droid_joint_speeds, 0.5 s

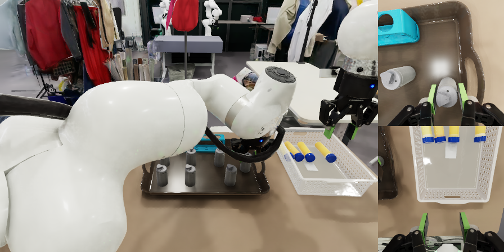R joints 8 -11 -7 -123 -1 113 4, 498 -400 208, -1 1 -100, -1 -100 -1, 54. L joints -58 55 17 -54 3 121 -51, 584 -192 57, 33 1 -94, 1 -100 -1, 34. Camera -17 0 532, 86 0 -51, 1 -100 0

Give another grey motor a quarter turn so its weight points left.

[0.00, 0.00, 0.00, 0.00, 0.00, 0.00, 0.00, 0.36, -0.01, 0.00, 0.01, -0.01, -0.01, 0.01, 0.00, 1.00]
